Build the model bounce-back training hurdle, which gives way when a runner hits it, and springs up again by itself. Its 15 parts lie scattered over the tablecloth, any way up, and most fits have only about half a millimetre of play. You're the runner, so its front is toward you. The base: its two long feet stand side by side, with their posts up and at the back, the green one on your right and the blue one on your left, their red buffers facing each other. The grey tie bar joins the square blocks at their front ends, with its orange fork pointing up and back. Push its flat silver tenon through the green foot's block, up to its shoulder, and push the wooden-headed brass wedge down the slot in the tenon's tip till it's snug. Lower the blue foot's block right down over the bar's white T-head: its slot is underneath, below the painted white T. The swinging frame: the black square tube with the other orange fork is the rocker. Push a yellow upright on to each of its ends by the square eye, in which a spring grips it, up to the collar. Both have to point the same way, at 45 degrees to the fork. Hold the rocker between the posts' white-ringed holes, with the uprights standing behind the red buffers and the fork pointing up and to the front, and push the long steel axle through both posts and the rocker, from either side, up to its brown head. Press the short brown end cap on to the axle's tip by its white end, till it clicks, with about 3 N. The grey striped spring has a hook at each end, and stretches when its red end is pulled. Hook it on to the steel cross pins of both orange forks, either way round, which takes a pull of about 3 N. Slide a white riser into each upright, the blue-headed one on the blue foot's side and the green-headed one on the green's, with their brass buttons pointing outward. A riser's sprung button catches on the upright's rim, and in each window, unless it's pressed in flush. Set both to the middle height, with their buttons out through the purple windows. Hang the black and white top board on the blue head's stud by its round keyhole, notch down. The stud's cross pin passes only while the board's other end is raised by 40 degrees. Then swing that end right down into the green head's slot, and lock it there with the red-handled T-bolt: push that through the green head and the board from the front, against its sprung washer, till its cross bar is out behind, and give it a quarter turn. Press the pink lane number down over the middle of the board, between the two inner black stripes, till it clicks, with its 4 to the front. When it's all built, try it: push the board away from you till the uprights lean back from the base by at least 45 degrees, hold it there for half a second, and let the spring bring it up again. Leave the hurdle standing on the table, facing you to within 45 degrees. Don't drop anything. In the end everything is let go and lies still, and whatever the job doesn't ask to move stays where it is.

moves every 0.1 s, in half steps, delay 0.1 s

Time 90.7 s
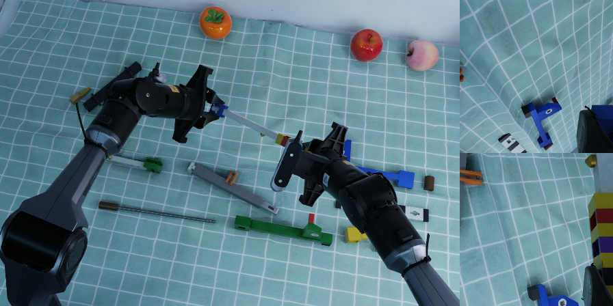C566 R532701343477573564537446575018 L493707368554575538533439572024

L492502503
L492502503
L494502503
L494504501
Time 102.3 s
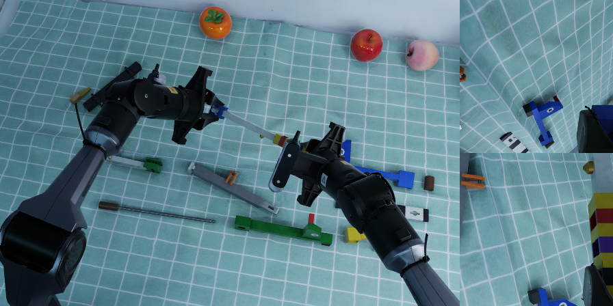C566 R531701343476573564537446576018 L493707368555574538533439572024

hold
L504500497
L509500494
L513498494
L517498491498498500490
L520498489
L522496486
L526496486498498500490
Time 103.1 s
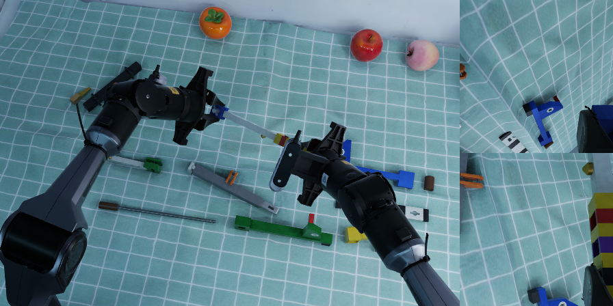C566 R532701343476573564537446576018 L494708367555575537532440573023

L524496486
L520494489
L511496494
L508496497
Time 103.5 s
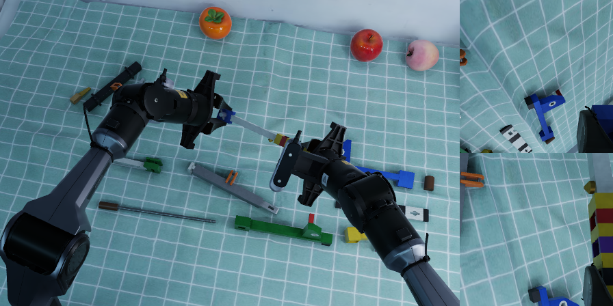C566 R532701343476573564537446576018 L497708365555576536532441574023

L506496499
L506494499
L506494499
L506496499
L506496499
